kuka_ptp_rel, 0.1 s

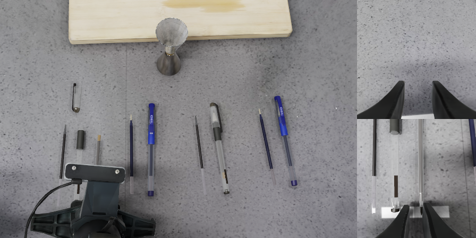R joints 67 110 -83 -27 49 87, 242 92 15, 43 17 -89, -4 -98 -21, 13. L joints -10 52 -36 3 40 -6, 243 264 89, 61 -5 -79, -8 -100 0, 25. Camera 154 5 718, 30 -6 -95, -2 -100 6

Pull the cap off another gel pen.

R: PTP_REL {A1 -0.07, A2 -0.44, A3 -1.91, A4 0.87, A5 2.00, A6 -1.41}
R: GRIP(14.4)
L: GRIP(26.5)
